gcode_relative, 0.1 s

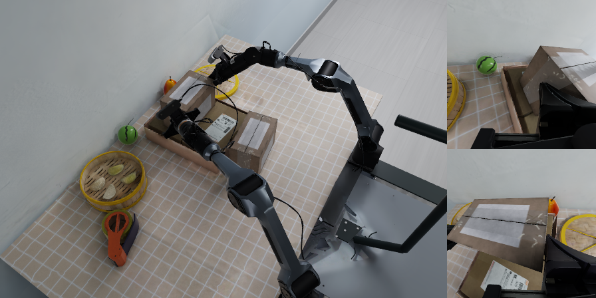R 615 -202 168, 69 33 -64, 25 -94 -22, 0. L 613 6 163, 72 -49 -49, -39 -87 30, 0. Camera 1 692 1140, 32 -53 -79, -85 -52 0

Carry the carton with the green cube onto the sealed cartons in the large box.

T1 G91 G1 X0.0 Y-0.2 Z-0.7
T2 G91 G1 X0.2 Y-0.4 Z-0.7 A-0.2 B-0.2 C0.0 S0.0
